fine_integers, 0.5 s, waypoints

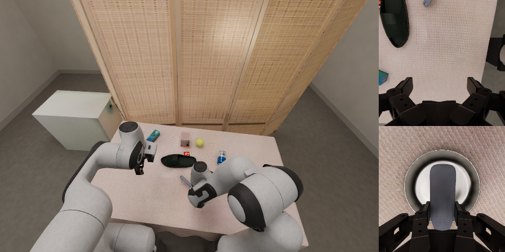R 325 -43 49, 0 0 -100, -81 58 0, 34. L 334 259 322, 3 2 -100, -100 -3 -3, 85. Camera -49 6 1096, 67 3 -74, 7 -100 3
32539,-4268,4930,-14305,27920,4,3446,33400,25917,32220,-22282,21664,-83,8499

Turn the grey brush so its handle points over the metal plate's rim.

32539,-4370,5246,-14381,27895,14,10,33399,25917,32220,-22282,21664,-83,8500
